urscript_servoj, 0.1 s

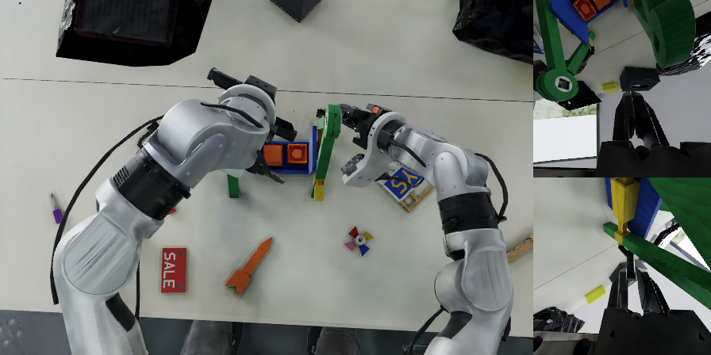R joints -84 -41 65 53 -60 -47 -2, 440 -70 105, 54 58 -61, -13 77 62, 11. L joints -122 39 -91 36 46 -59 -36, 409 52 223, 64 -9 -76, 31 94 15, 0. Camera 145 19 834, 24 2 -97, 10 -100 0
servoj([-1.4624, -0.7123, 1.1403, 0.9252, -1.0488, -0.8221, -0.0291]) # right
rq_move(221) # right
servoj([-2.1358, 0.6793, -1.5914, 0.6300, 0.7950, -1.0253, -0.6315]) # left
rq_move(255) # left

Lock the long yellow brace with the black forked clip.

servoj([-1.4719, -0.7059, 1.1413, 0.9482, -1.0565, -0.8275, -0.0693]) # right
rq_move(255) # right
